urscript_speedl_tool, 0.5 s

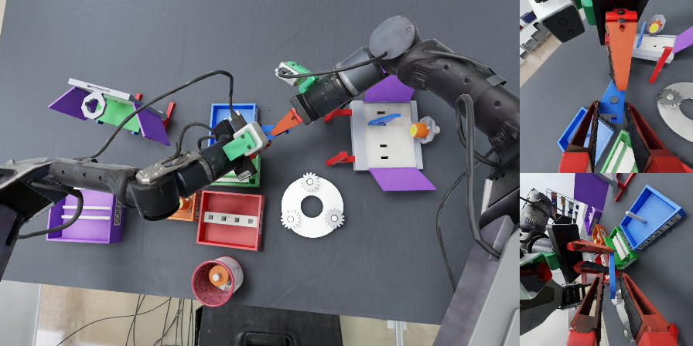R -62 532 156, -81 46 -35, 30 85 43, 20. L -105 543 148, 58 63 52, 46 27 -84, 32. Camera 676, -19 97 13, 98 19 0

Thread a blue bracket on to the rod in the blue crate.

speedl(in_tool([0.000, -0.001, -0.066, 0.00, 0.00, 0.00]), a=5) # right
rq_move(191) # right
speedl(in_tool([-0.085, -0.098, -0.040, -0.13, -0.61, -0.39]), a=5) # left
rq_move(255) # left
